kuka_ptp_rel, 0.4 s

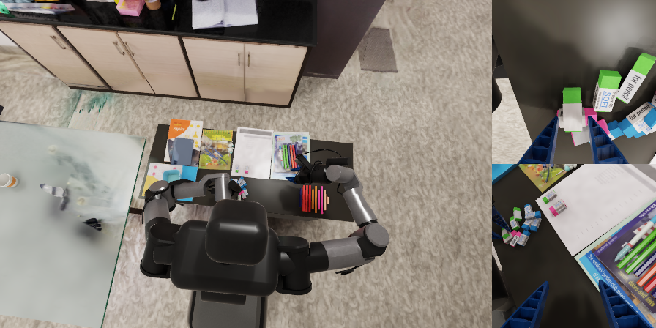R joints -29 -83 32 -96 -118 58 -138, 373 -255 168, 15 61 -78, 82 -52 -24, 54. L joints -46 32 -63 -112 48 83 -78, 253 7 30, 1 -18 -98, 100 -2 1, 30. Camera 63 -47 1266, 30 2 -95, 10 -100 1

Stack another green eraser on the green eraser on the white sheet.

R: PTP_REL {A1 0.85, A2 3.93, A3 -0.81, A4 2.48, A5 -6.48, A6 1.21, A7 0.80}
R: GRIP(30.0)
L: PTP_REL {A1 0.00, A2 -0.04, A3 0.05, A4 -0.05, A5 -0.08, A6 0.06, A7 -0.05}
L: GRIP(9.1)
